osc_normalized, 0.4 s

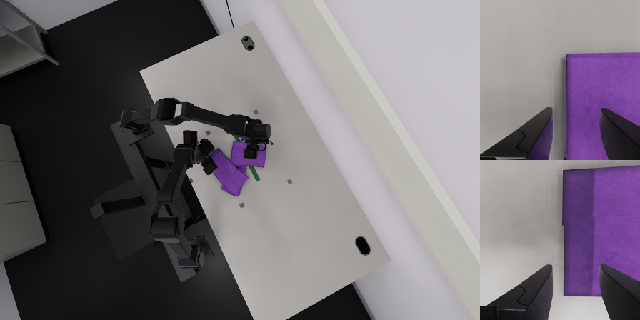R 221 55 41, 22 3 -97, 21 -98 1, 34. L 480 -6 58, 32 -25 -91, -60 -80 2, 34. Camera 319 -130 879, 5 11 -99, 89 -46 0

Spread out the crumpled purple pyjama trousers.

[0.005, 0.004, -0.034, -0.006, -0.013, -0.014, 0.16, 0.012, -0.010, -0.023, -0.026, -0.012, 0.002, 0.15]
